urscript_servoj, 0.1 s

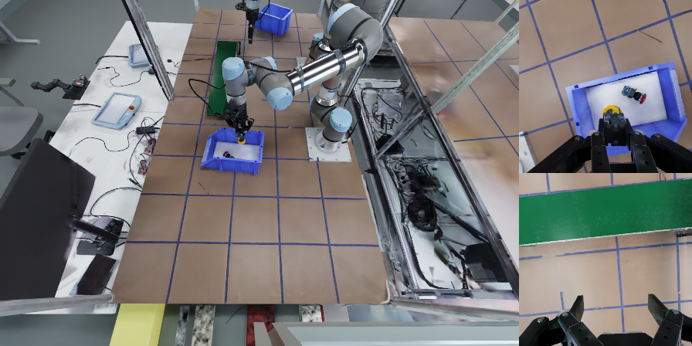R joints 94 -92 99 -102 -91 7, 483 -208 288, 5 -1 -100, -6 -100 0, 87. L joints -64 -94 -96 -78 97 -45, 511 513 266, -4 11 -99, 95 -30 -7, 30. Camera 446 1133 1019, -3 -48 -88, -100 -1 4
servoj([1.6445, -1.6047, 1.7345, -1.7799, -1.5884, 0.1302]) # right
rq_move(0) # right
servoj([-1.1130, -1.6437, -1.6800, -1.3668, 1.6851, -0.7832]) # left
rq_move(169) # left

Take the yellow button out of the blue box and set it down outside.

servoj([-1.1495, -1.6505, -1.6832, -1.3554, 1.6852, -0.7679]) # left
rq_move(255) # left
